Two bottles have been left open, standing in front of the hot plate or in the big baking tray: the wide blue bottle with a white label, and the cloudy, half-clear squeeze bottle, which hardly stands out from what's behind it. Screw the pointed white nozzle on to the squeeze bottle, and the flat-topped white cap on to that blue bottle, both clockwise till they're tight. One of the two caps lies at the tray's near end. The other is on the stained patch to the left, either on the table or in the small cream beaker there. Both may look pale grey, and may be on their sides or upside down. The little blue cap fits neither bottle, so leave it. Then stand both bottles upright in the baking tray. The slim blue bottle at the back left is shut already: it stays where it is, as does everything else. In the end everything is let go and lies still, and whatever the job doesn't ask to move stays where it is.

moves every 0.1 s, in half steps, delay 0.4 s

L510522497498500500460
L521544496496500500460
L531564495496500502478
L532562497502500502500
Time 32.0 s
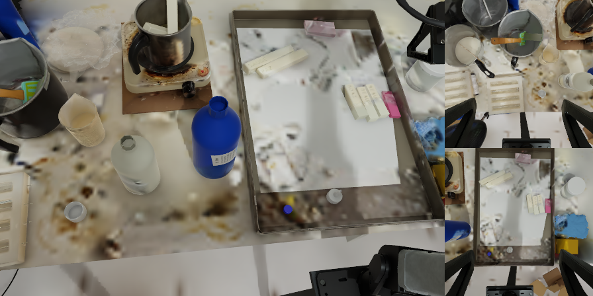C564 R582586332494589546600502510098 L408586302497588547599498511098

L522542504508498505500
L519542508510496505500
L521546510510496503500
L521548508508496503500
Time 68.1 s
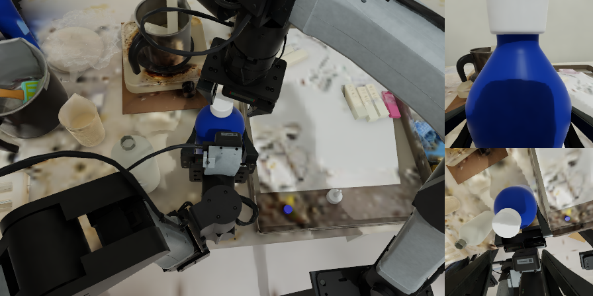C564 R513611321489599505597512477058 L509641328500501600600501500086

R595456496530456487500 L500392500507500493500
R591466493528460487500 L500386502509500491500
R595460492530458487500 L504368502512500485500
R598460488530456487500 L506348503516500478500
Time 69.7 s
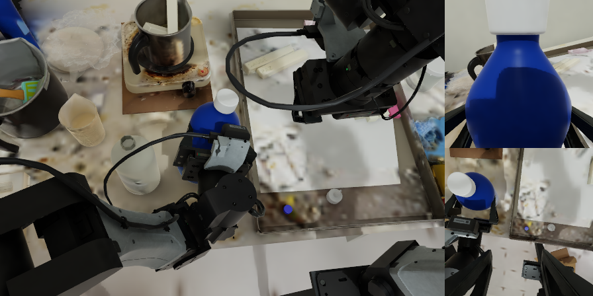C564 R540601314487597518597509523058 L506639327497514599597523500086

R562484482515476493500 L535364530524506462500
R563486478513474493500 L535392530519508470500
R561482472515468495500 L546420539512514477500
R557486472513466493500 L557442548508518485500
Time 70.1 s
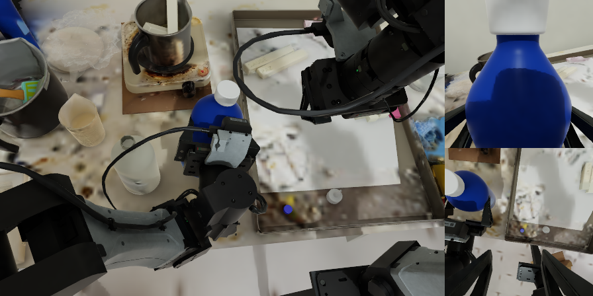C564 R543599314489597523597505525058 L507631328497510599598517501086

R545496477507470495500 L556454544505520488500
R518498484502476496500 L571472548505524488500
R497502492498482500500 L583498549503528494500
R488506499496488502500 L584518547500528498500
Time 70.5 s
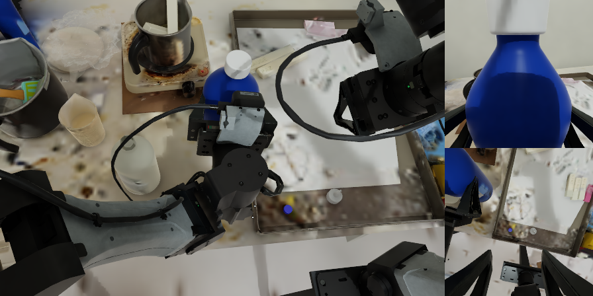C564 R554596311489594531594499535058 L513617332499504600600507501086

R488506499494494503500 L590528548500532498500
R486506499493496505500 L592524548500532496500
R486506499493498505500 L582512545503530490500
R488504501495498506500 L582512545505530486500
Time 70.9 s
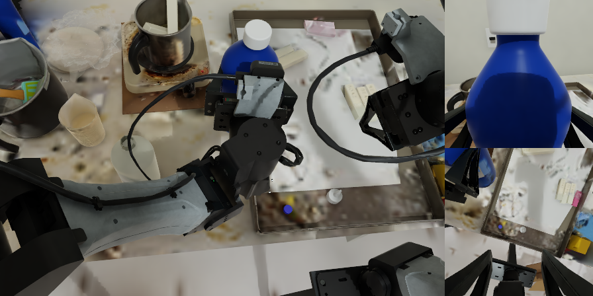C564 R560595309490593534590494543058 L521611339504502600600503496086

R492502499 L580516543508528485500
R496500500 L574524542508526483500
L565532537508524485500
L544538523508520485500
